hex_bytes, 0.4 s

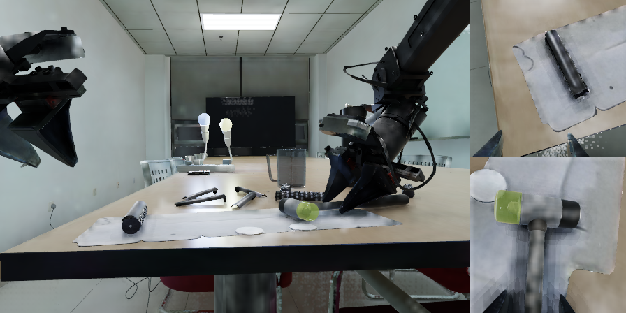R 156 76 458, -67 72 -19, -43 -17 89, 32. L -188 4 302, 18 70 69, 97 -1 -24, 42. Camera 97, 0 2 100, 100 1 0

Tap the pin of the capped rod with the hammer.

7FA805801800800800A2E7FF7F97FF800800800873
